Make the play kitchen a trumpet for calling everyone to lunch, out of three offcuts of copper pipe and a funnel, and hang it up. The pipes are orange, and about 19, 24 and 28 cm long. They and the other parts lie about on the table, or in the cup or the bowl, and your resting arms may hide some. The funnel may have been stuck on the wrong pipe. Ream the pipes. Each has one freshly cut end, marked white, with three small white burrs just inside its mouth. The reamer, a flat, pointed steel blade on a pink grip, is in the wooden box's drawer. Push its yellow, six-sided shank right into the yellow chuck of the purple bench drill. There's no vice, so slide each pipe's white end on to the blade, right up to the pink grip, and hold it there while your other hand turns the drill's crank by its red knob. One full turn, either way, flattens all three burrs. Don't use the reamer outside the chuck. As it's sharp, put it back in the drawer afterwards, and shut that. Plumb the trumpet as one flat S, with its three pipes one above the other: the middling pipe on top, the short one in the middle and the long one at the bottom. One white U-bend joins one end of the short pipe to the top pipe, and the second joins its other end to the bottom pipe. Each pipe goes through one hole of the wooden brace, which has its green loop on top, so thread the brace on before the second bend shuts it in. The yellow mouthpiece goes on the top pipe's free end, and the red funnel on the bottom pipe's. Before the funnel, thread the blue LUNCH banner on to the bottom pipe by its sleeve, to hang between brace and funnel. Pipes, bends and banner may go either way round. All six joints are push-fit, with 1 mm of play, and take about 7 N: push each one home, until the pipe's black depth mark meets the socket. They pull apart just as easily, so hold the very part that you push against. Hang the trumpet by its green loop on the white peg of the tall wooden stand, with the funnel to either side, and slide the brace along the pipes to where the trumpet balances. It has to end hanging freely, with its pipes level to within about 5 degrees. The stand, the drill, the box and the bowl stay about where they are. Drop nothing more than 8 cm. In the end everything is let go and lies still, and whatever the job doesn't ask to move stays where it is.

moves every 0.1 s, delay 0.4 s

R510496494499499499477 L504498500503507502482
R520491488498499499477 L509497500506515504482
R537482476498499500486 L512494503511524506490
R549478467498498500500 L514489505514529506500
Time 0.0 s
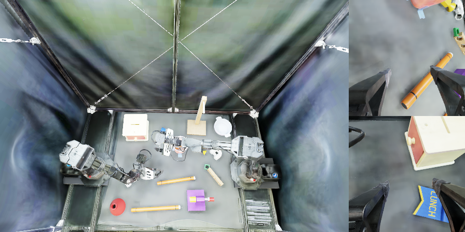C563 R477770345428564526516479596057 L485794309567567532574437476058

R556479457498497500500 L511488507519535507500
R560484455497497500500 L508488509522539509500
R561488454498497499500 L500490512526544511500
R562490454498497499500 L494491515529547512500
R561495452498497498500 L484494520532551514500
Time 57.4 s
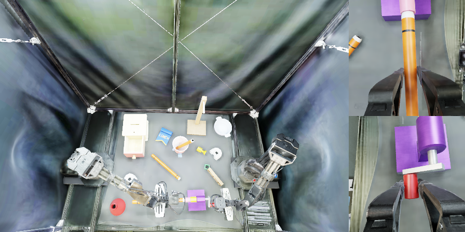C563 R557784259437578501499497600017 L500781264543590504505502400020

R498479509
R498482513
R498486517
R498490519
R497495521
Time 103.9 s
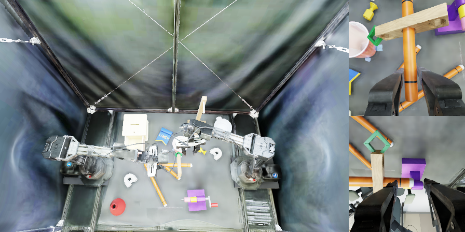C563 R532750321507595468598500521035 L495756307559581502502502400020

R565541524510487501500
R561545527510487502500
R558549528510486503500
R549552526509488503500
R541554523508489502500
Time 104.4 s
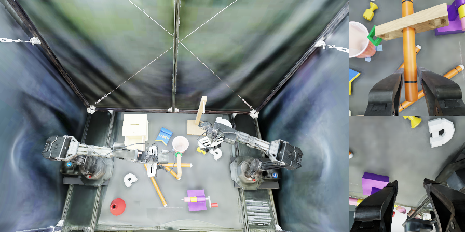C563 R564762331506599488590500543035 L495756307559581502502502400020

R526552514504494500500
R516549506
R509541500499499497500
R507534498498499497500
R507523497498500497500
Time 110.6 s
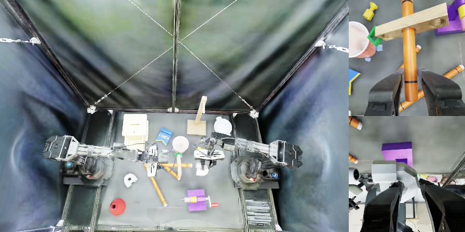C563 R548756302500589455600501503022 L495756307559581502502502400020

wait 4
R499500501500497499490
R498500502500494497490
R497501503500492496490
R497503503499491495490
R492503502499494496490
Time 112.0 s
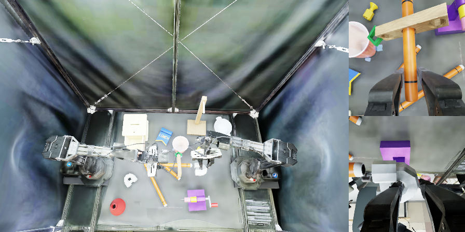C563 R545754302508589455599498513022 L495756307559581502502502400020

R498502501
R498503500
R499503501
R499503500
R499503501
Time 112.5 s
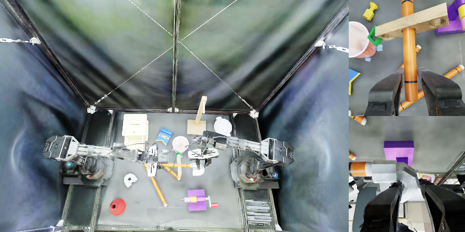C563 R543754302508589455599497513022 L495756307559581502502502400020

R499502501
R499502501
hold
hold
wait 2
R498501499
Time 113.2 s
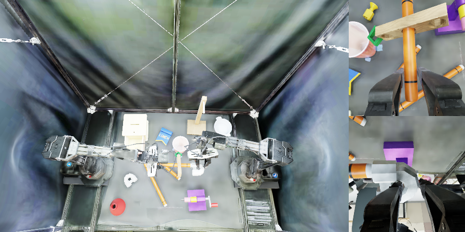C563 R543755303509589456599497513022 L495756307559581502502502400020

R496502500500500501490
R492501500
R490499500
R489499499
R488499499
R489499499
R488499499
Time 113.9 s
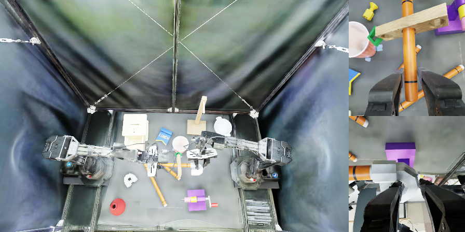C563 R540755303508589456599497513022 L495756307559581502502502400020

R486498499
R486497499
R488497498
R493497499
R499497498499501503490 L502498499
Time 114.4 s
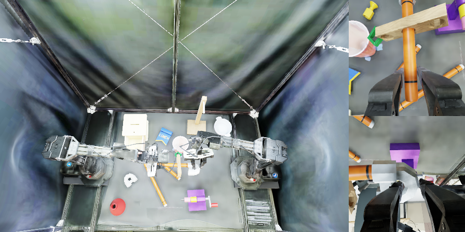C563 R536755303510589456599496514021 L495756307558581502502502400020

R499497498500501503490 L502498499
R499497498500501503490 L502498499
R498497499 L503497499
R498497499 L502498500
R498496499499501503490 L502498499
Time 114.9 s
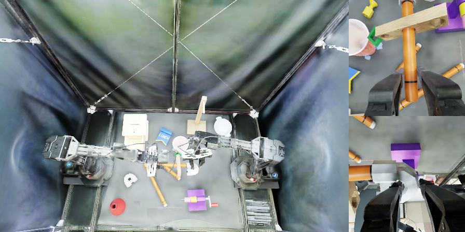C563 R536756303511589456599495514021 L494756307557582502502502400020

R498497499 L502498499
R498497498 L502498500
R498497498 L502498499
R498497498 L502498499
R498497498 L502498500
R498497498 L502498499500500498517
R498497498 L502497499500500498517
R499497499 L502499499500500499513
R501497499
R502497499
R502499499
hold
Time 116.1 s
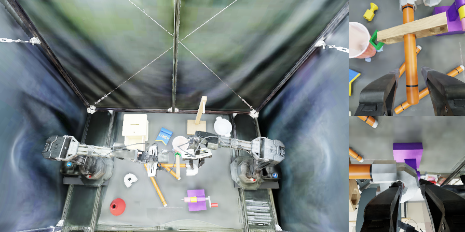C563 R535755303509589455599497513021 L495756307559581503502502400035

L492491499
L485480499
L476470494500508500500
L472467490500516500500
L480478466500525501500
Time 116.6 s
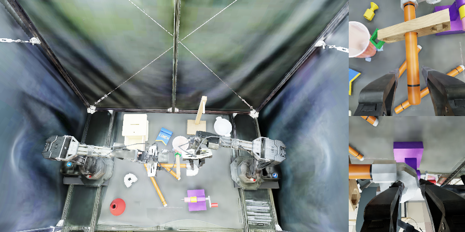C563 R535755302508589455599498513021 L494756307558581503502502400035

L490490447500530502500
R502496505507500500490 L501507431500531502500
R503493510512500499490 L507520426500530503500
R507497517520501498490 L510536435500528503500
R510503521525500498490 L511547444500528502500
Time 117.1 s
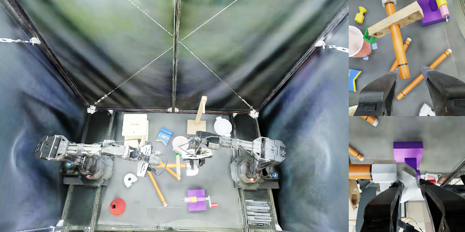C563 R535755302508589455599498513021 L485746298556582489475503403035

R512511521525500499490 L506558467500526502500
R513519519522500499490 L499569484500525503500
R510520514517501498490 L492568505500520504500
R507517509513501498490 L489563520500516503500
R503511505508500499490 L488553524499512503500
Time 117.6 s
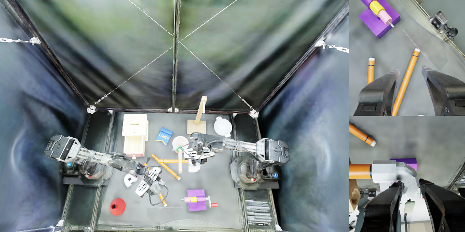C563 R539756310510598481599492510021 L488761271544583466434505425035

R501505503504500499490 L488545522499510504500
R500502502 L491535513499505504500
L494528506499501503500
L495518501
L495510501
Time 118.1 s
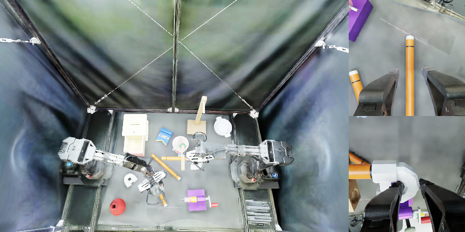C563 R542761313512599497599488509022 L484785276531585457415506448035

L495507501
L495506501
L495506501
L495505501
L497504501
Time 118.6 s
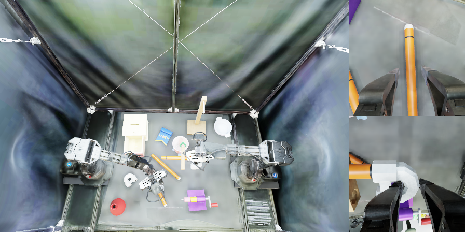C563 R542761314512599498599488508021 L484791277530585457414504449035

L498502501
L499502501
hold
hold
hold
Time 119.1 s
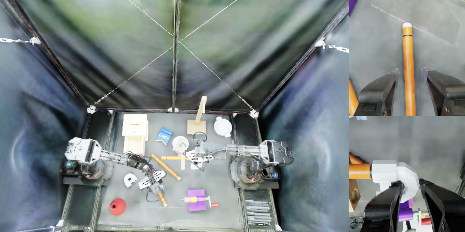C563 R542761313512599498599488508021 L483792277529585457414503449035

hold
L500508501500501500507
L499517502500501500507
L500524502
L500527503
L500523502
L500518501
L500510501
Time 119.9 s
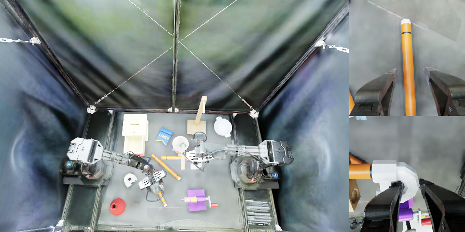C563 R542762313512599498599488508021 L482797278528585456413503450041

L500505500
hold
hold
hold
hold
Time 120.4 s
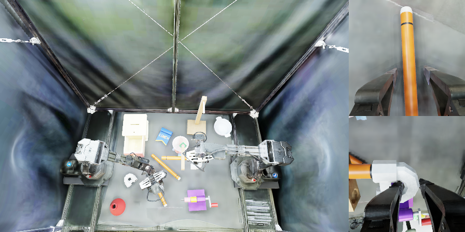C563 R542762313512599498599488508021 L482804278528585456414503450041

L500500500500500500460
L500499500500500500460
L500499500500500500473
L500499500500500500481
L500499500500500500481
L501500500500500500481
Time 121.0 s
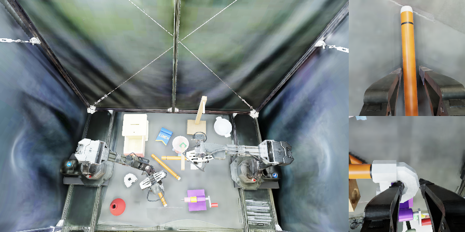C563 R542762313512599498599488508021 L482804278528585456414503450020

L500500500
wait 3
L500486500
L501473500
L498454509500486499490
L496442518500471497490
L490441529501463497490
L485446536501462497490
L487449541502464497490
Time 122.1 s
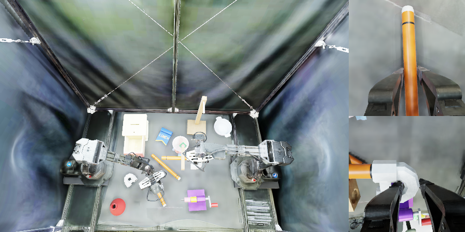C563 R542762313512599498599488508021 L481797279528586458417500444020

L491450546502465497490
L501458545503466498490
L510463542503467498490
L522473529503476497490
L529480518503484496490
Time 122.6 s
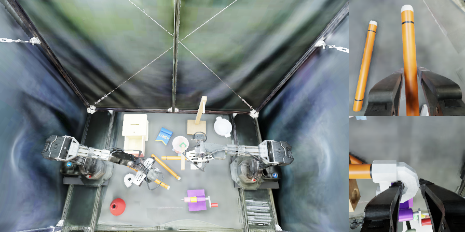C563 R542762313512599498599488508021 L477774295548586481465499406020

L530490508503493498490
L528495501502498498490
L519496498
L512495497
L508496497
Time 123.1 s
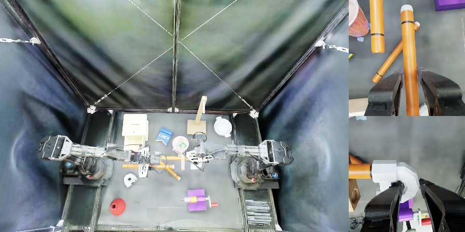C563 R542762313512599498599488508021 L484765307551586502502501400020

L507495497
L506495496
L506495497
L504498497
L503499498
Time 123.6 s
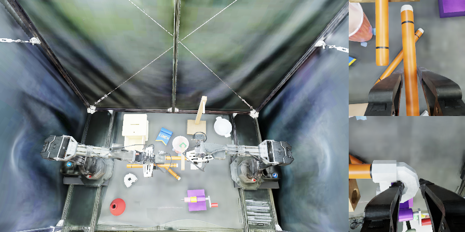C563 R542762313512599498599488508021 L487765308552586503502502400020

L502499499
hold
hold
hold
hold
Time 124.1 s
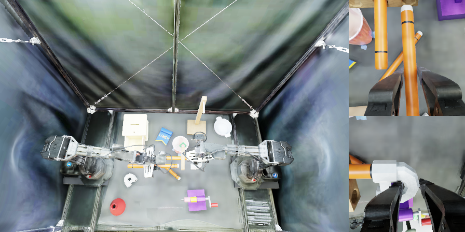C563 R542762313512599498599488508021 L489764307553585502502502400020

L501502500500502500490
L501502501500503500490
L502503501501503499490
L502503503500502499490
L503503504
L503503504
L503503504
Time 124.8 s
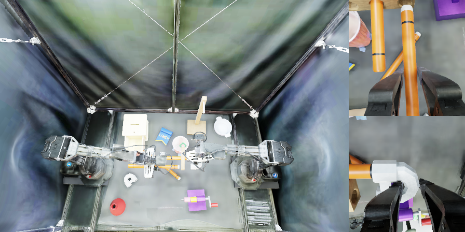C563 R542762313512599498599488508021 L490764306554584501498502400020

L505501504
L505500503
L504499504
L502499503
L501499504
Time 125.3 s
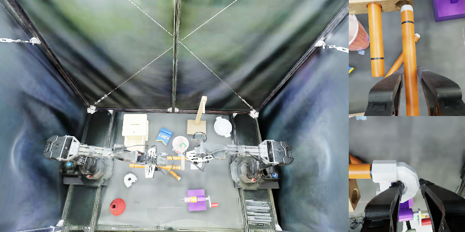C563 R542762313512599498599488508021 L491765306554584500497502400020

L500499504
L501499504
L500500504
L500500502
hold
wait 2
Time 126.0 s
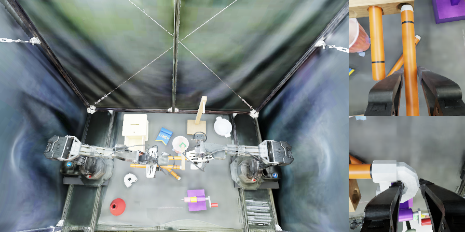C563 R542762313513599498599488508021 L492765306554584500497502400020

hold
L499500501
L497500502500500499490
L498499502
L499501501
hold
L500500500
hold
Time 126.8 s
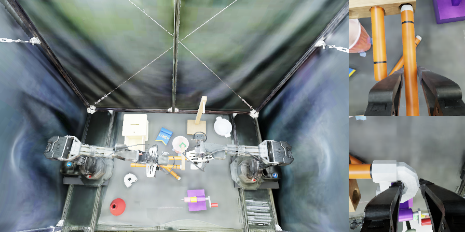C563 R542762313513599498599488508021 L492765307555584500497502400020

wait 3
L506500500
L512500500
L516500500
L517500500
L518499500
L517499500
L516499500
